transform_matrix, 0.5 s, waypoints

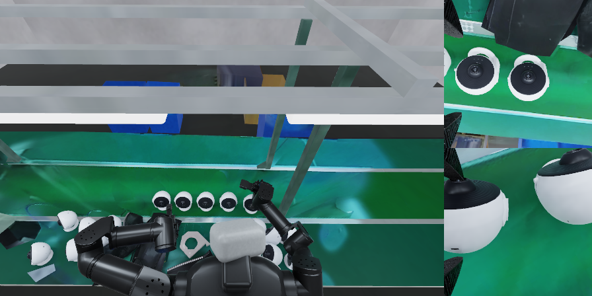R 567 -173 77, 22 10 -97, 92 -35 17, 92. L 413 318 211, 73 16 -66, 66 10 75, 92. Camera -123 45 1314, 69 -1 -73, -1 -100 1
right matrix: 0.321 0.921 0.219 0.567 0.931 -0.349 0.103 -0.173 0.172 0.171 -0.970 0.077; gripper: 0.092
left matrix: -0.187 0.655 0.732 0.413 0.982 0.097 0.164 0.318 0.036 0.749 -0.662 0.211; gripper: 0.092

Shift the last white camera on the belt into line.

right matrix: 0.322 0.921 0.217 0.567 0.931 -0.350 0.107 -0.173 0.175 0.168 -0.970 0.076; gripper: 0.068
left matrix: -0.188 0.655 0.732 0.413 0.982 0.097 0.164 0.318 0.036 0.749 -0.661 0.211
